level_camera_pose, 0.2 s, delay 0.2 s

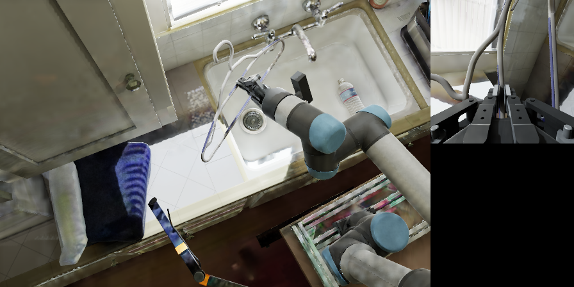R 76 968 402, -58 52 62, 37 85 -37, 7. Camera 1440, 0 97 24, 100 0 0
R519742350442552562537585463007

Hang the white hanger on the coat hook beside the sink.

R512705352408519535517598491000
